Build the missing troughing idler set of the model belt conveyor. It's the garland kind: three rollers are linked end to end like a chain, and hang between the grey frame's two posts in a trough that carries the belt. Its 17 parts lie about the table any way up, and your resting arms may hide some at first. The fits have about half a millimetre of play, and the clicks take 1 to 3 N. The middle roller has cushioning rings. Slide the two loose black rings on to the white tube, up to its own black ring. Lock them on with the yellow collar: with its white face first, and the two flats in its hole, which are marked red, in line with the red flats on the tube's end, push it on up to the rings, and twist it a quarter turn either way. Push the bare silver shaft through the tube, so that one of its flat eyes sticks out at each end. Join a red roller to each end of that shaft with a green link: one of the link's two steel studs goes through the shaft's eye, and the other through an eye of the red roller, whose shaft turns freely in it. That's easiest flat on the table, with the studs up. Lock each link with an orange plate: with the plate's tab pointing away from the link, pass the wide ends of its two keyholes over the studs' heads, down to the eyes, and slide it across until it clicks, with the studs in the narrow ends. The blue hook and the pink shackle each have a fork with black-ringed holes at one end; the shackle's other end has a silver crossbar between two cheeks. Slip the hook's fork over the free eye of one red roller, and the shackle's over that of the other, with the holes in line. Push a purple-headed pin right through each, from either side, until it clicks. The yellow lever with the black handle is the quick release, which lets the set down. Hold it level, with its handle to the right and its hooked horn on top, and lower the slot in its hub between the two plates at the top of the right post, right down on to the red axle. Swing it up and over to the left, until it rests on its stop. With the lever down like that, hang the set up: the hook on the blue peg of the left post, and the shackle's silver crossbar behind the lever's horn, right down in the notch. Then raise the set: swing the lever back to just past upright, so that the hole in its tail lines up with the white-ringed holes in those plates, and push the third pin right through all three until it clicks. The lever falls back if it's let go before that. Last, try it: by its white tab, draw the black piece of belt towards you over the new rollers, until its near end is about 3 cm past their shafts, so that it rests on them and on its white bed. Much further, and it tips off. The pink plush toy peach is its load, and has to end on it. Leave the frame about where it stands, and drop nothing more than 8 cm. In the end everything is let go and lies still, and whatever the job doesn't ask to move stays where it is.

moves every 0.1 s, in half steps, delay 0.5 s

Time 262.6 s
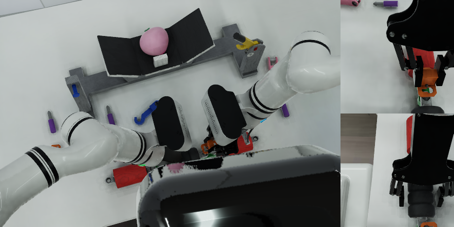C568 R522717317464593489470500595018e600621316 L510728312548587513526500403054e432640267

hold
hold
hold
R500502500
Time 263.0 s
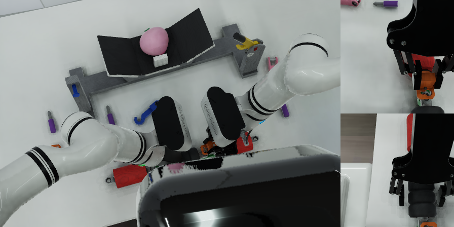C568 R522719317464593489470500595018e600622315 L510728312548587513526500403054e432640267

R500504500500502502490
R500506500
R502508500
R500510500
R500510500
R500508500
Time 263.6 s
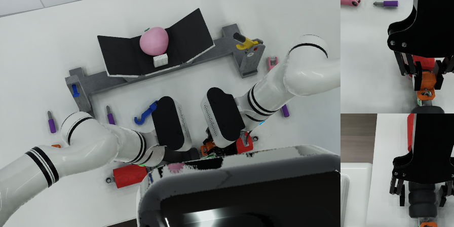C568 R521720317463592489470500595018e600623315 L510728312548587513526500403054e432640267

R500508500
R500504500
hold
hold
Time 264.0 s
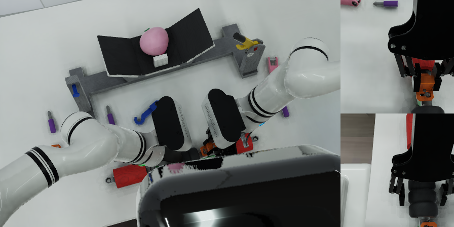C568 R522722317463592489471500596018e600624314 L510728312548587513526500403054e432640267

hold
L500500500500500500460
L500500500500500500460
L500500500500500500460
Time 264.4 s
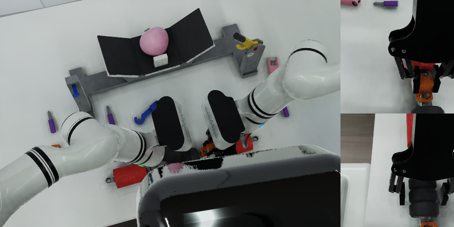C568 R522722317463592489471500596018e599624314 L510728312548587513526500403054e432640267

L500500500500500500460
L500500500500500500460
R501500496
R503500492
R503500492
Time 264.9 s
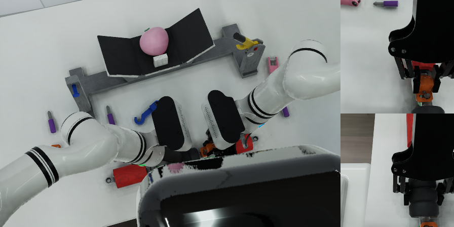C568 R522722317463592489471500596018e599624314 L510728312548587513526500403042e432640267

R503502492
R503502490
R503500492
R503500492
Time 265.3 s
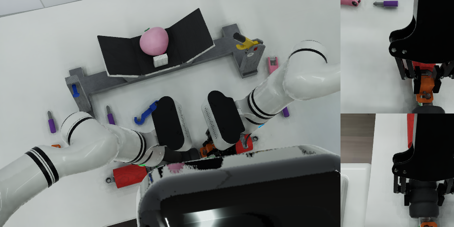C568 R522722316463592489470500595018e600624314 L510728312548587513526500403042e432640267

R503500490
R503500490
R503500496
hold
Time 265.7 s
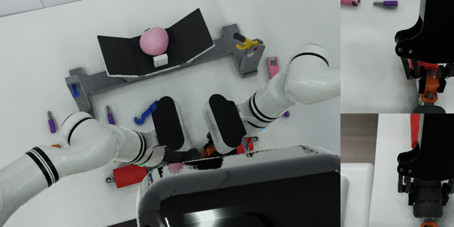C568 R522722315463592489470500595018e600625313 L510728312548587513526500403042e432640267

hold
hold
hold
hold
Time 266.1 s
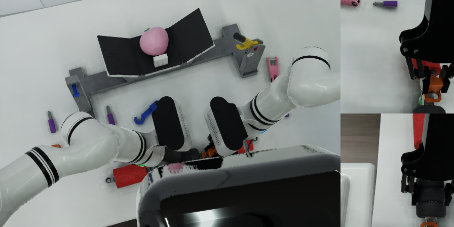C568 R522722314463592489470499596018e601625313 L510727312548587513526500403042e432640267

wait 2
R500500502
R497500506
R497500506500498500514 L500500502500500500514
R497500504502498500514 L500500502500498500514
R497500504502500500511 L502500500500500500512
R497500504 L504498499
R499500504 L504498499
R497500504 L503498496
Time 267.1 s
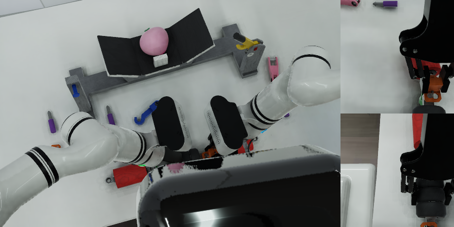C568 R522722314463592488471500596019e601624313 L510728312548587513526500403042e432640267

R497500506 L503500496
R507474509502498500500 L504474499
R515448510502496500500 L504448499
R541468524502492498525 L521448505502500500500
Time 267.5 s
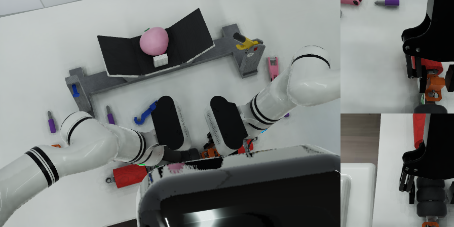C568 R523722314463592488470500596030e601624313 L510728312548587513526500404054e432640267

R562498530503488496525 L538464506502498502500
R559506527503494496515 L544470503
R534516517502498500500 L546486503500500500478
R518526513502498500500 L542502502500498500478e537514510
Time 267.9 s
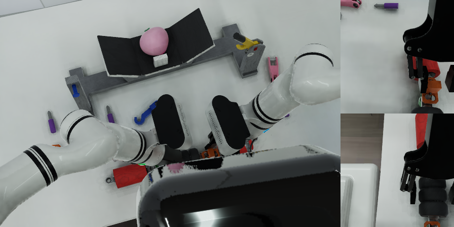C568 R524717313463592487469500595030e603622313 L511722312549586513527499404054e432639268

R511526508 L542502500500500498487e533514507
R505518505 L533502499
R503518505 L518508499
R499518504 L509512497
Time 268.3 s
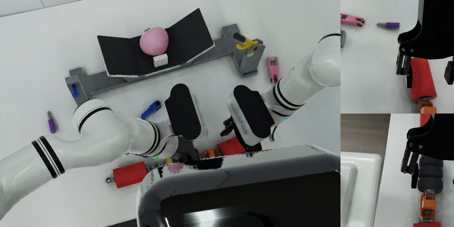C568 R534718318465593486462499593054e608618312 L517717314547587515530500404046e435638272

R495514503 L505514497
R495512503 L505512497
R497512504 L505510497e501494508
R499512504 L505508497e500492510
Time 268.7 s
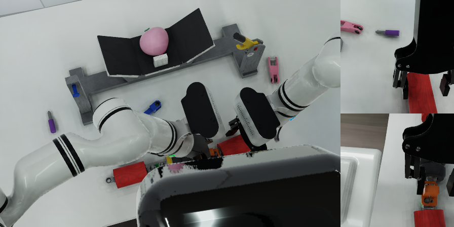C568 R537723318466593486462500593054e608621311 L523718315548587515530500405033e439640273

R499510506 L502508500
R497510506 L502510498
R497506504500498500460 L505504495498500500467
R497502504500498500460 L505500495498500500467
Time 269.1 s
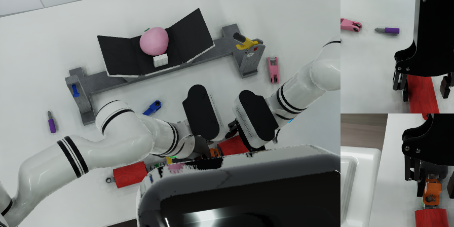C568 R536726318465593486462500593054e607622310 L524721314548587515530500405033e440641273

R497500506502498500460 L505500495500500500481
R497500506502498500460 L505500497500500500484
R497500506502500500460 L503500496500502500484
R497500506 L503500496500502500484
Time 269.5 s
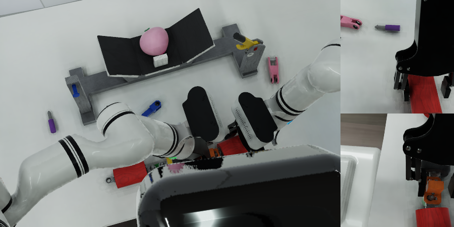C568 R537728318465593486462500592043e607624310 L524722315548587515530500405019e440640274

R497500506 L503500496
R497500506 L503500496
R497500506 L503500496
R497500506 L503500496
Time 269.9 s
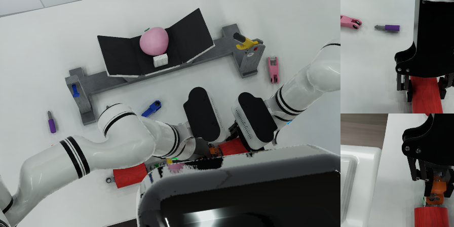C568 R536727318466593485462500592043e607624310 L524722315547587515530500405017e441640273

R497500506 L503500496
R497500504
R497500504
R497500506
R497500506
R501498506
R505498507
R505498509
R504498513
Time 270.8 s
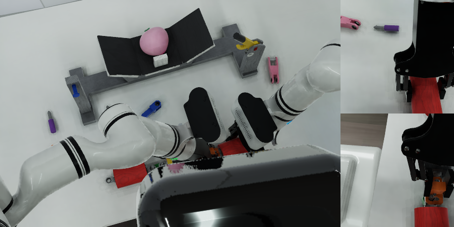C568 R537727318466593486462500592043e607624310 L524722314547587515530500405017e441640273

R502498514502504500490
R500498516
R499498518502506500490
R499498518502506500490
R499498520502506500490
R498500524502508500490
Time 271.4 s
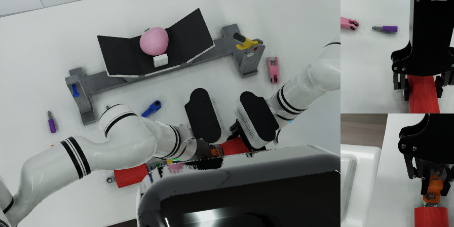C568 R537727319465593486463500593043e607624310 L524722314548587515530500404017e441640273

R499500520
R499498518
R499498518
R499498518
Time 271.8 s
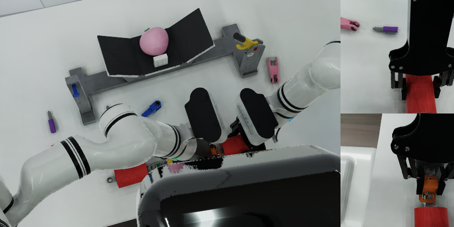C568 R537727320465593486465501594043e607624310 L524722314548587515530501405017e441640274

R499498518
R499498518
R499498518
R499498518
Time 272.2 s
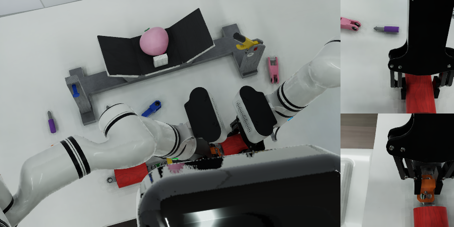C568 R537727320465593486467501594042e607624310 L524722315548587516530501405017e441640274

R500498512
R499498508
R499498504
R498498500
R497500504502500500514 L500500500500500500514
R499498508502500500514 L500500502500500500514e497492508
R499498508502500500511 L499498504500500500511e497492508
R497498506 L502494510
R497498506 L503496509
